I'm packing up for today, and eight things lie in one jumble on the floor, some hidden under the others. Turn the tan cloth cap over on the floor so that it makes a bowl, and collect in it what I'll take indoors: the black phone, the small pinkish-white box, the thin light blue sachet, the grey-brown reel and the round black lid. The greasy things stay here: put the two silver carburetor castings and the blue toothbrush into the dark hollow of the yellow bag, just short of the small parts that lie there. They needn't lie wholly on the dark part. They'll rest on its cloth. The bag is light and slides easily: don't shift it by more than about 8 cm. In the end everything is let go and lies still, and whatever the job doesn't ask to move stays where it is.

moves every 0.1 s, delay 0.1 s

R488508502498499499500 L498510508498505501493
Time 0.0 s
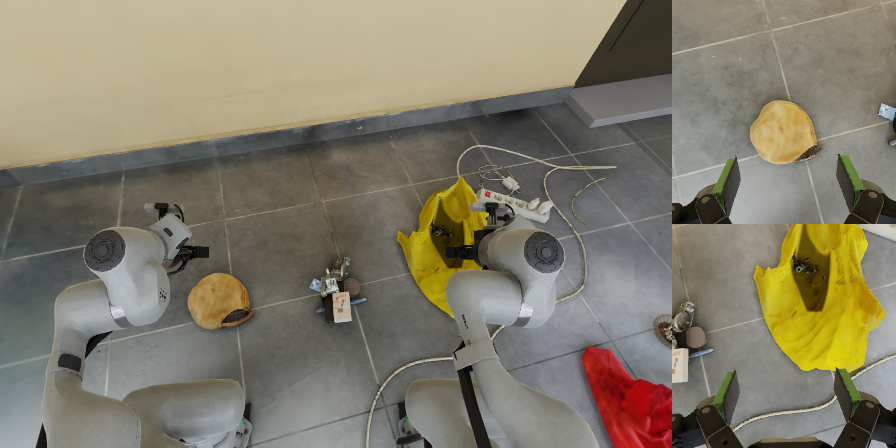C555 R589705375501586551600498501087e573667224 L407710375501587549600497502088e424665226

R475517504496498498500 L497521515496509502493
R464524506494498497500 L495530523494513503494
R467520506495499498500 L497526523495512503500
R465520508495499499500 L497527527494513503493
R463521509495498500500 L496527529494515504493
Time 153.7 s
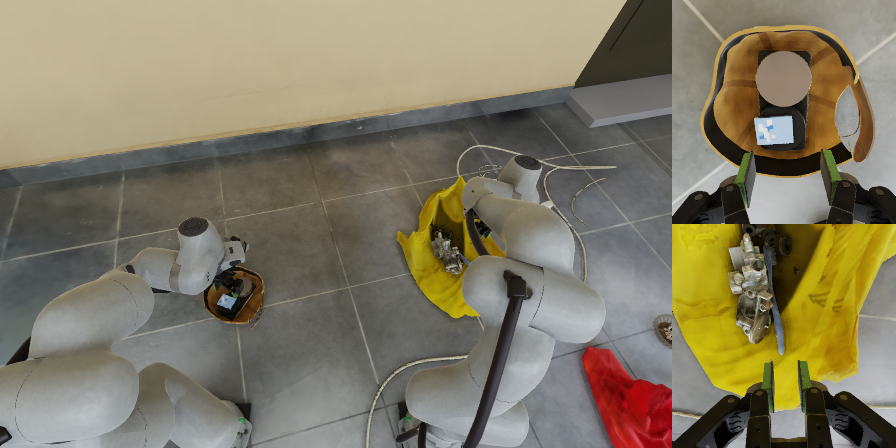C555 R626757421500600500592500538024e585646318 L421765376503600498592496460062e402642276

L489463495502497504500
L488482496501497505500
L487492496500497505500
L486495496499497506500
L486495496499497506500
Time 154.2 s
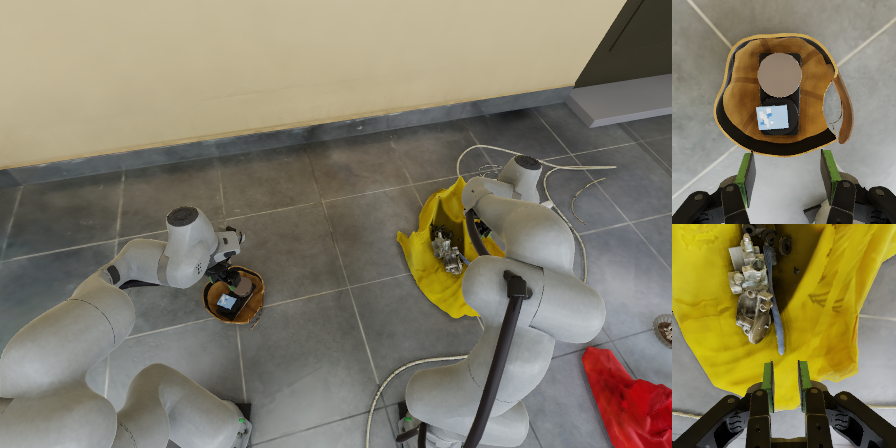C555 R626757421500600500592500538024e585646318 L421757376504600500592496460062e398644267

L489495497500498505500
L493494499500499503500
L496495500
L498496500
L500497500
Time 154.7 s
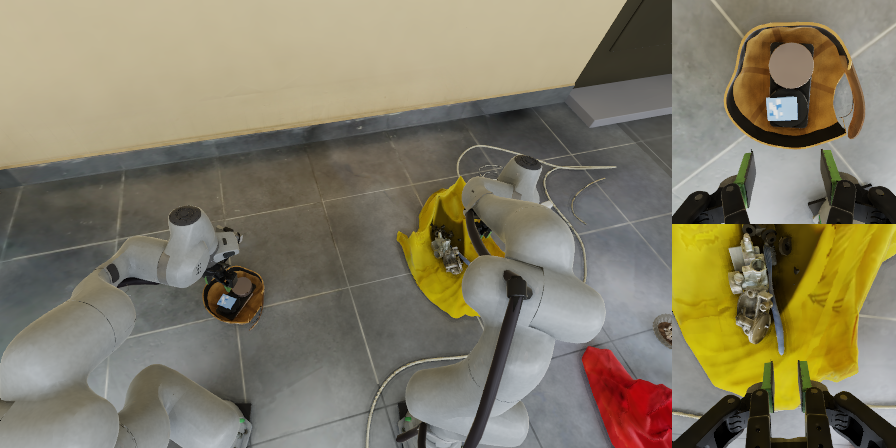C555 R626757421500600500592500538024e585646318 L418756375499600499593500462062e399644267

hold
hold
hold
hold
hold
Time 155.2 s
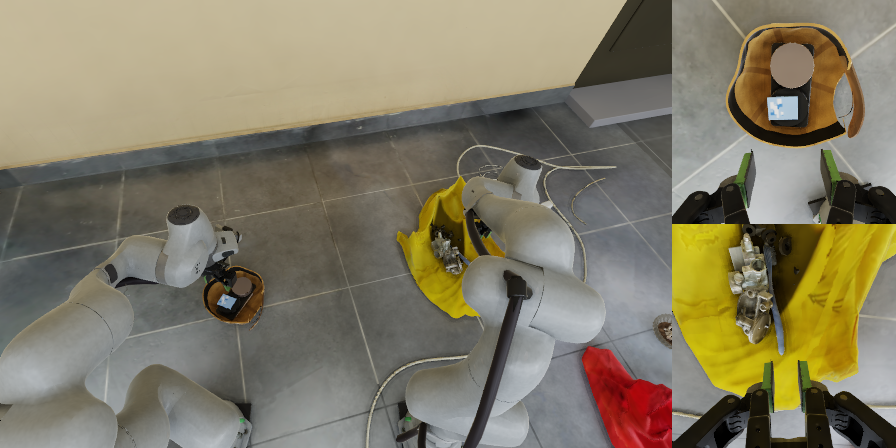C555 R626757421500600500592500538024e585646318 L418755375500600500593500462062e399645266

hold
hold
hold
hold
hold
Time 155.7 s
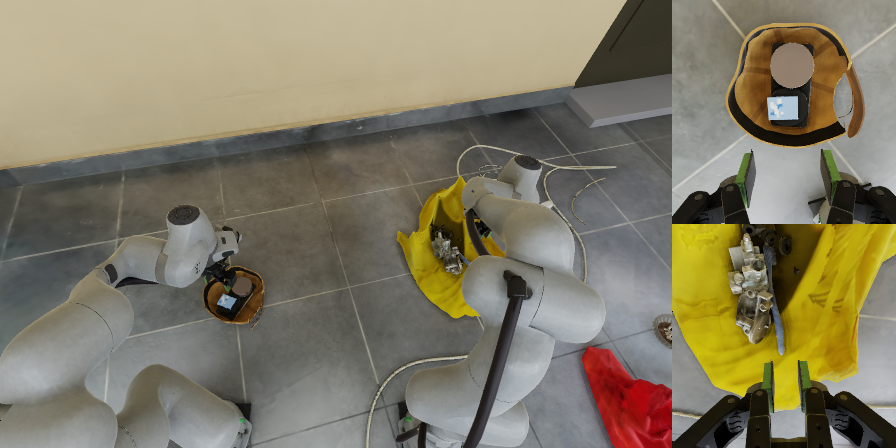C555 R626757421500600500592500538024e585646318 L418755375500600500593500462062e399645266

hold
hold
hold
hold
hold
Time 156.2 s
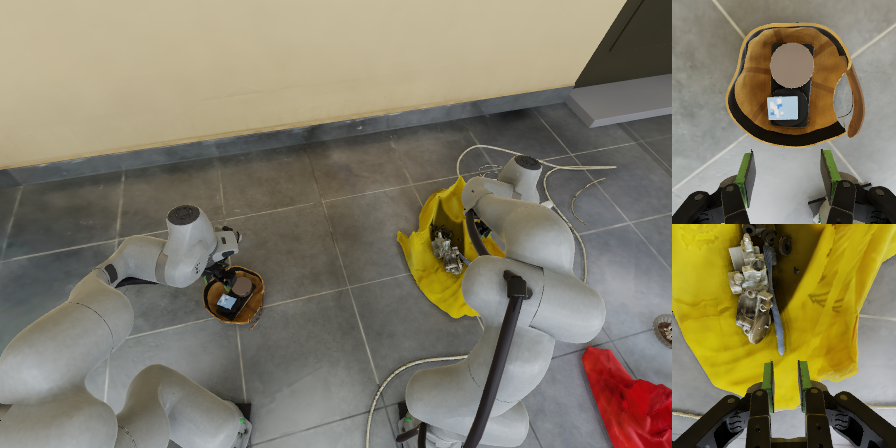C555 R626757421500600500592500538024e585646318 L418755375500600500593500462062e399645266

done
